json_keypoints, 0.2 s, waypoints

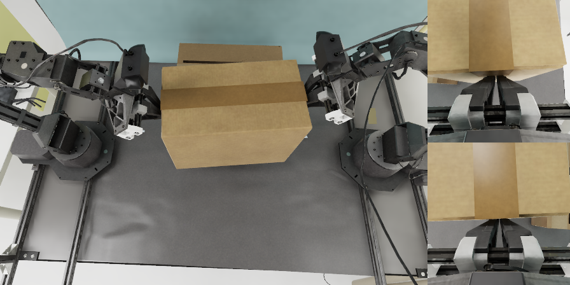R 34 -158 300, -4 59 -80, 100 8 1, 0. L -4 152 298, 5 -67 -74, -100 -8 0, 0. Camera -275 28 806, 37 1 -93, 4 -100 0
{"right": {"points": [38.3, -229.3, 396.3, 23.6, -159.0, 299.6, 43.5, -157.5, 299.8]}, "left": {"points": [-10.5, 232.6, 386.3, -14.4, 151.4, 297.6, 5.6, 152.9, 297.6]}}

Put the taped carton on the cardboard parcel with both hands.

{"right": {"points": [60.7, -226.7, 446.9, 43.9, -153.2, 353.0, 63.8, -151.4, 353.0]}, "left": {"points": [20.8, 229.3, 436.1, 19.0, 145.4, 349.7, 38.9, 147.3, 349.8]}}
